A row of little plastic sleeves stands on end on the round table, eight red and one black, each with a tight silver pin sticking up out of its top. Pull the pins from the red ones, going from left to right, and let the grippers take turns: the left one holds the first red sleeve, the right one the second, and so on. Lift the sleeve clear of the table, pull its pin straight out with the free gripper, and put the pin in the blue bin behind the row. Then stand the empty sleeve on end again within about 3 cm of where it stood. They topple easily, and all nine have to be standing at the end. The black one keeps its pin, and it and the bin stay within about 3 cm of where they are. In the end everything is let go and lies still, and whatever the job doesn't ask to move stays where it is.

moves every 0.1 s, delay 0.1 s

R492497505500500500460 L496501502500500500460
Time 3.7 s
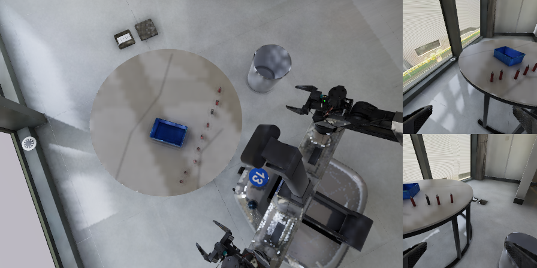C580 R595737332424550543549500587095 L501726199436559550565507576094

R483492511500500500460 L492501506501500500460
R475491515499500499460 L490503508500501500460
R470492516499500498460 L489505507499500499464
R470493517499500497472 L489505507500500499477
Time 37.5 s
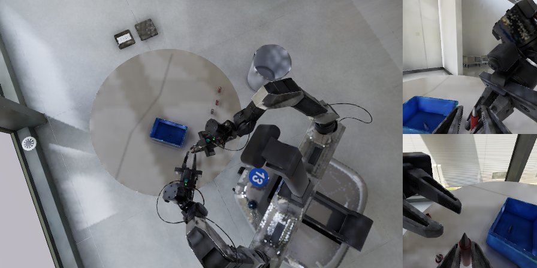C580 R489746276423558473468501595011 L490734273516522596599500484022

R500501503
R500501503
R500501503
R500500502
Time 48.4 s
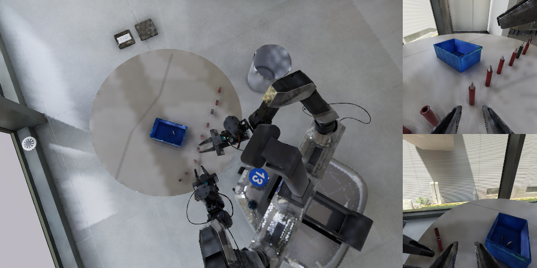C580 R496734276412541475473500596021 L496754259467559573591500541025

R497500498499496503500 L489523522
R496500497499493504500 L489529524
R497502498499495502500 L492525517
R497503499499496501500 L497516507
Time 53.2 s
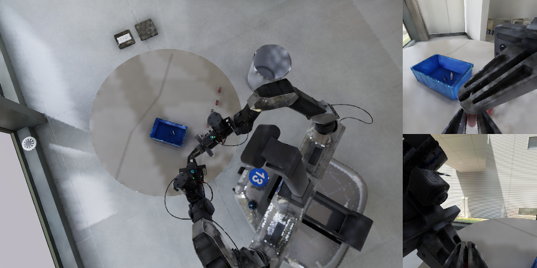C580 R486737267422521441440500580004 L488746271489560579599500514010

R500476500
R499478500
R499485500
R500495499
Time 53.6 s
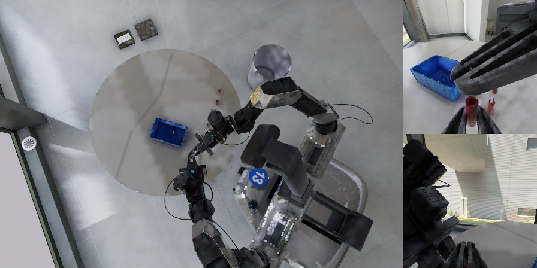C580 R486731268421520442441500580004 L488746271489559580599500514010

R501499498
R501498499
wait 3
R494500507501502499496 L501503499500499500491
R487500515502505497496 L502505499500498500491
R479504524503510496496 L504508498500497500491
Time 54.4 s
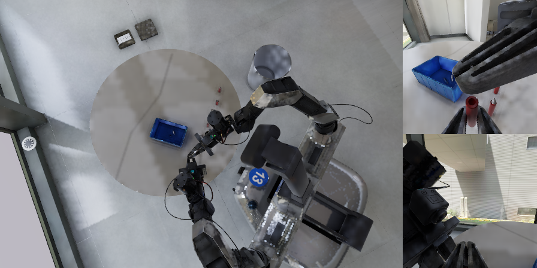C580 R485731268421522443441500581004 L488746271487559580599501515010

R476511530504513494496 L506511498500496499491
R484511521503508496496 L506509499
R484515519503509495496 L506509499500497499491
R481520523504513492496 L506510499500494499491
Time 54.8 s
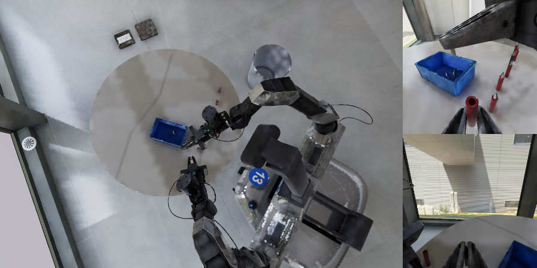C580 R478733278415529455453500588004 L488748270483559579598501521010

R486515517503509495496 L507510499499497499491
R487517517502509495496 L508511499500497499491
R483523522503513492496 L506512499500493500491
R488518516502509494496 L508511499499496499491
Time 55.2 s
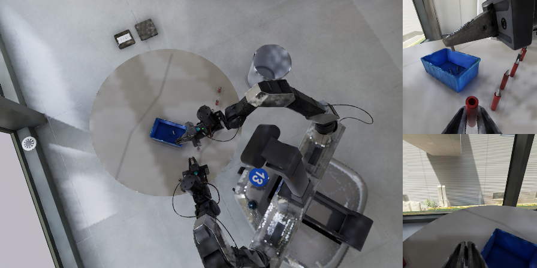C580 R473737284413536467465500594004 L488751269477558578596501528010

R488520514501508494496 L509511500500498498491
R485526519502512492496 L505511499500496499491
R487520515502509495496 L505510499
R489522511501506495496 L506510500499498499491
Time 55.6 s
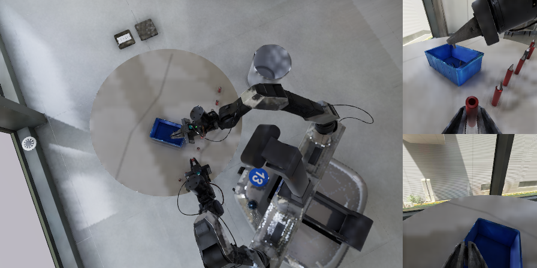C580 R467745292413546483481500598004 L490755268471559576594501535010

R487524514501508494496 L504509500500496500491
R487522514501508496496 L505511500500497499491
R490521508501505497496 L506512500500498499491
R495515503501503497496 L504511500
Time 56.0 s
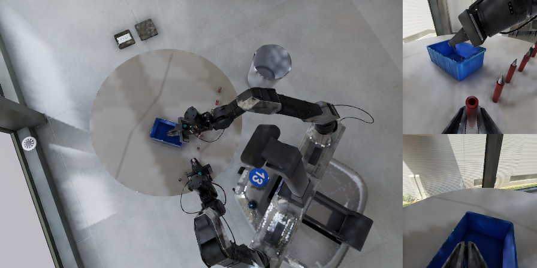C580 R463751296414551492490500600004 L490758268467558574592501540010

R497508503 L504511500
R499504502500500500514 L503510500
R500503502500500500512 L502508500
R507494502500500500508 L502507500
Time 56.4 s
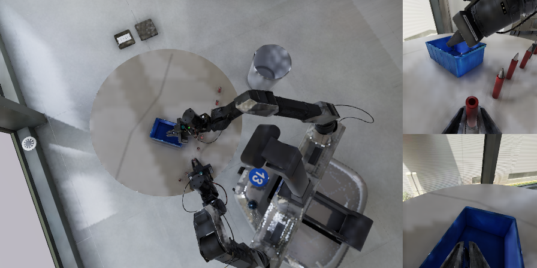C580 R462754296415553493492500600007 L491760268466558574591501541010

R515486501 L502506500
R522479498500501500500 L502505500
R527475494 L501503499
R529479491499500500511 L501502499500500499519
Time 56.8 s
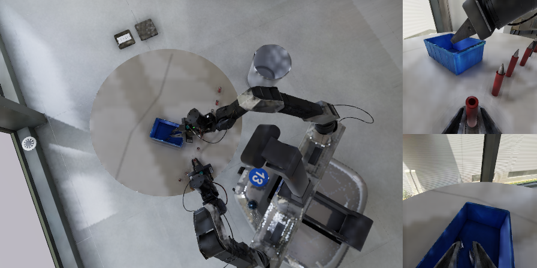C580 R467753296417555494492499600015 L491762268466558574591501541010

R530484491499499499511 L501501500500500499519
R532488489500499500506 L504496494500500500514
R534492488500500500500 L506491489
R535493486499500499500 L508487486501501500500
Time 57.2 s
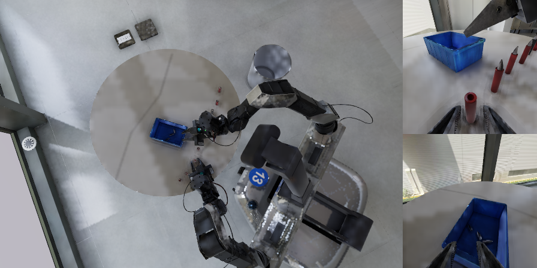C580 R481748291417556494492499600025 L492763267467560573591500541027

R530495488 L505481489503503501500
R524496490500499500500 L504479491504505502500
R521499492 L500475496506507502500
R520500491 L498474499506507502500
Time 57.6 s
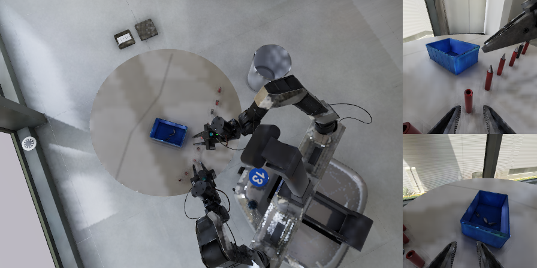C580 R492748287418558494492499600025 L495757263471556577594500535027

R518502492499500499500 L494472502506507503494
R517503492 L493470506507508503494
R515503493 L490470509508508503500
R514503493 L489472510508508503500
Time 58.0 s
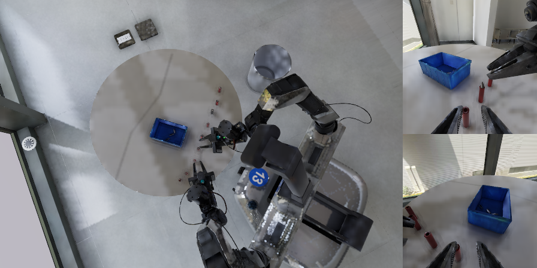C580 R498749284419558494492500600025 L495748265481550585597499523023

R508502495 L491482506505504502500
R506502496 L492486506504503501500
R506503497 L496487507503505501500
R507505497 L494486507503504501500
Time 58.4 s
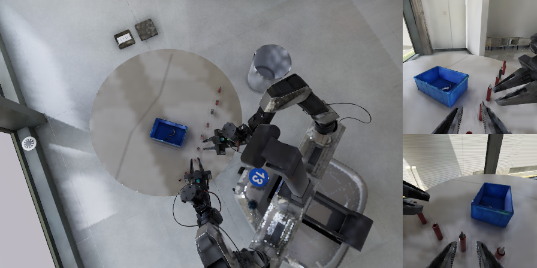C580 R501750282419558494492500600025 L493742267486544589599499516022

R505504497 L495488505503503501500
R503504497 L495490504503502501500
R502505497 L497492504
R502506498500500499500 L497492504501502500500
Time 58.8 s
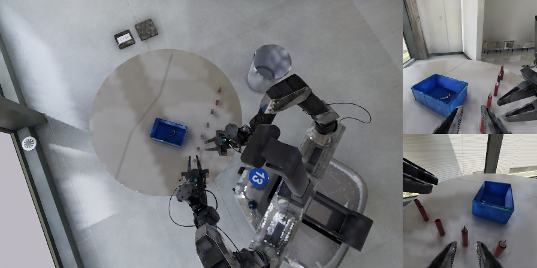C580 R503751281419558494492500600025 L491738270490540591599499511022

R503506498 L498491504
R502506498 L496491504502502501500
R502505498 L497493503
R501503499 L498497501
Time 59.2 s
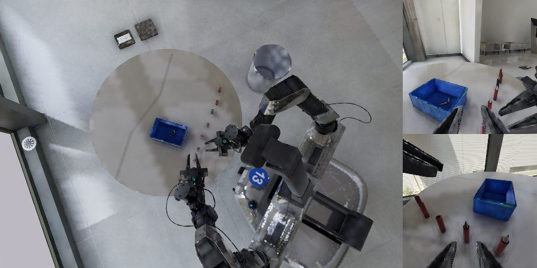C580 R504753281419559493492500600025 L490735271493539592600499508022

hold
hold
hold
R493509499 L500499501
R485517498 L500499502501501500500
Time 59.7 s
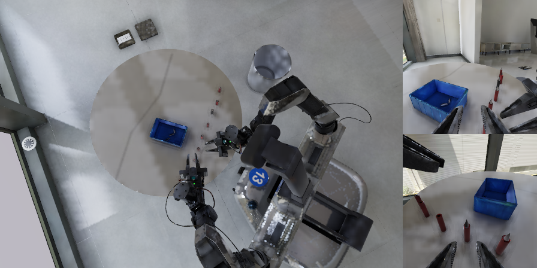C580 R504754280419559493492500600025 L490734271493539592600500508022

R476524498 L501499504503504500500
R472528498 L501499506504505500500
R480523499 L499501504503503500500
R493515500 L499502504502503500500
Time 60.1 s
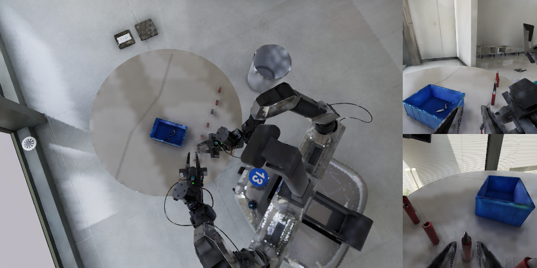C580 R495759280418557493493501600025 L490733273497535594600499503022

R499506500 L500502504502504500500
R499500501501499500474 L500502505503504500500
R500499501501499500474 L500502505504505500500
R500499502500500500488 L500503506503505500500
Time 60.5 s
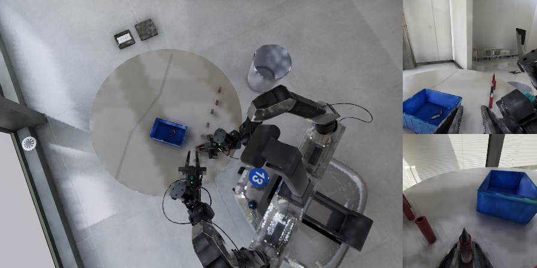C580 R494763279419558494492500600012 L491733274503531595600499498022

R500499501500500500489 L499504506503504500500
R500490502500498500489 L500503505503505500500
R500481501500496500489 L500504505503505500500
R495471503500493501490 L499503505502503500500
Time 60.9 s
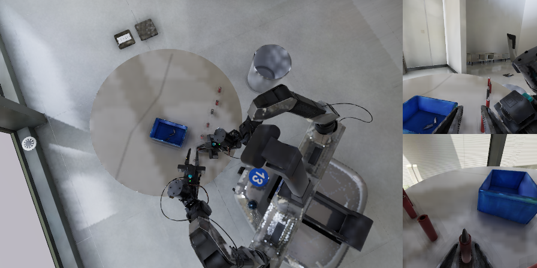C580 R494763279420559492491500600011 L491733276510526596599500490022

R492469504499490502490 L499504504502502500500
R492472506499491502490 L500502503502502499500
R494482507500496501490 L500502502
R494486505500497501490 L500502502500501500500
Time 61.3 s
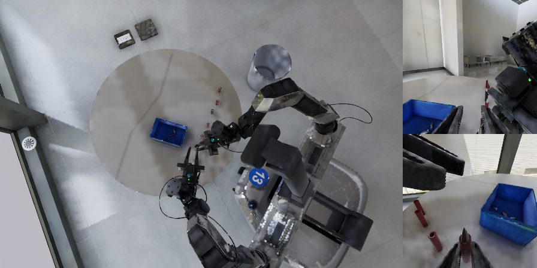C580 R493754280421559482478500597011 L492733277514523596599500486022

R495488503500496501490 L500501502
R496489504500496500490 L500501502501501500500
R496489504 L500501502
R495490503500498501490 L500502501
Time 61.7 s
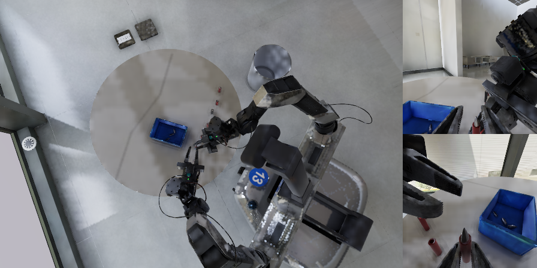C580 R491749281423559477472500596011 L492733278515522596599500484022

R496491502500497501490 L500501501500501500500
R497492503500497501490 L500501501
R497493503
R498496502
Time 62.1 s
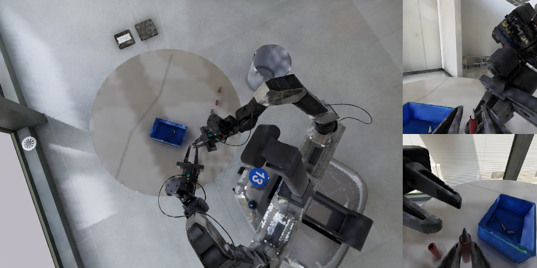C580 R490747281423559474468500595011 L491733279516521596599500484022

R499498501
hold
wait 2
L501502505
L501503510
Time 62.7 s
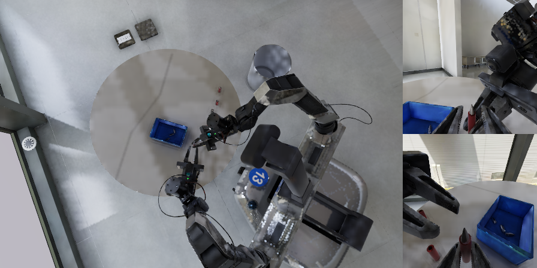C580 R490746282423558474468500595011 L491734279516522596599500484022

L502504512
L504504512
L504503511
L504503509
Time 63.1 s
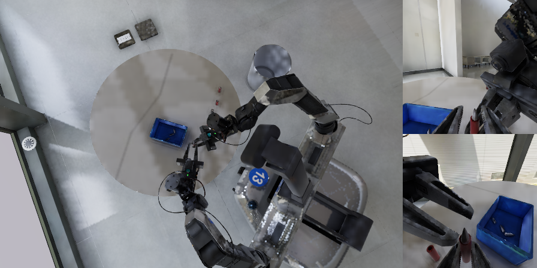C580 R490746282423558474468500595011 L491735282516522596599500484022

L503504506501501499487
L502505503501501499487
L501504501500500500493
hold
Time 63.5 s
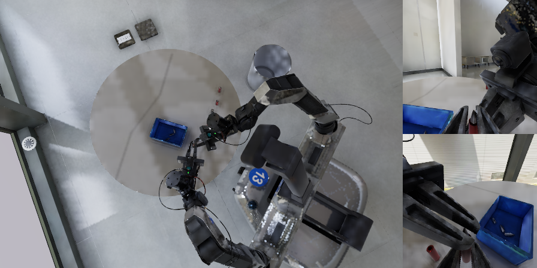C580 R490746282423558474468500595011 L492736284517521596599500483010

L501500500500500500491
L501500501500500500491
L501496501
L500493500
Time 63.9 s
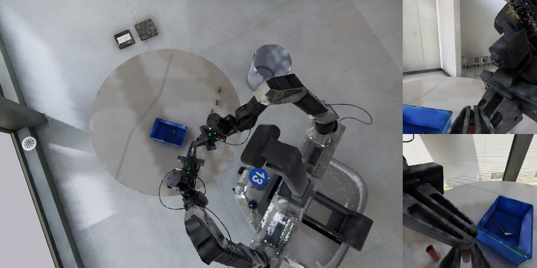C580 R490746282423558474468500595011 L492736284517521596598500483005

L500485500
L500478500
L500479501
L500485501503500501496
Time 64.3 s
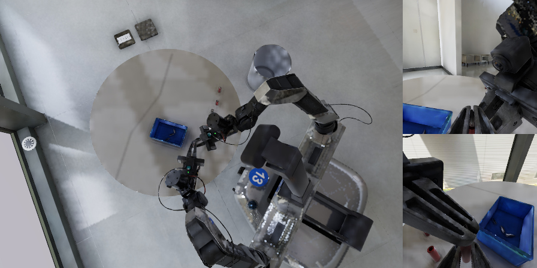C580 R490745282423558474468500595011 L492733284516523596599499483005

L501494500
L501498500
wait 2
R501503499 L493498506497499500496
R502506499500502500490 L485498512495498501496
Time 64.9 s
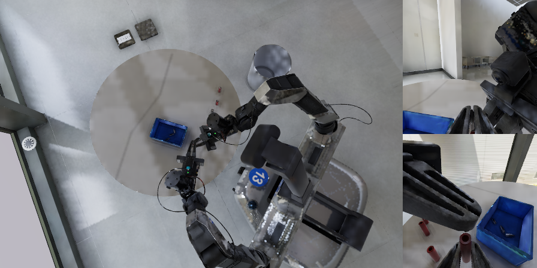C580 R490746282423558474468500595011 L491731284516522596599499484005

R504509498500503499490 L476497519492496502496
R505511496500504499490 L471501523488495502496
R504507495 L480500517492497501496
R505508494499502500490 L481505517492496501496
